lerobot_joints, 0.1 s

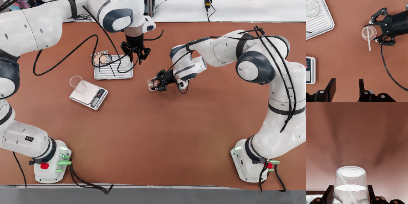R joints 27 36 18 -116 100 152 34, 419 -16 39, -1 77 -64, -100 -1 0, 55. L joints -16 13 -39 -96 6 102 -36, 378 68 336, -8 3 -100, -33 -94 0, 41. Camera -212 -13 1105, 43 0 -90, 0 -100 0
{"right_j1.pos": 26.5, "right_j2.pos": 36.1, "right_j3.pos": 17.9, "right_j4.pos": -116.3, "right_j5.pos": 99.9, "right_j6.pos": 152.3, "right_j7.pos": 34.4, "right_grip.pos": 61, "left_j1.pos": -15.7, "left_j2.pos": 13.4, "left_j3.pos": -38.9, "left_j4.pos": -95.8, "left_j5.pos": 6.4, "left_j6.pos": 101.7, "left_j7.pos": -36.0, "left_grip.pos": 45}

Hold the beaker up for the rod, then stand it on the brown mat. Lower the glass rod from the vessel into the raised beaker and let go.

{"right_j1.pos": 26.7, "right_j2.pos": 36.3, "right_j3.pos": 17.9, "right_j4.pos": -116.1, "right_j5.pos": 99.9, "right_j6.pos": 152.7, "right_j7.pos": 34.5, "right_grip.pos": 17, "left_j1.pos": -15.7, "left_j2.pos": 13.4, "left_j3.pos": -38.9, "left_j4.pos": -95.8, "left_j5.pos": 6.4, "left_j6.pos": 101.7, "left_j7.pos": -36.0, "left_grip.pos": 45}
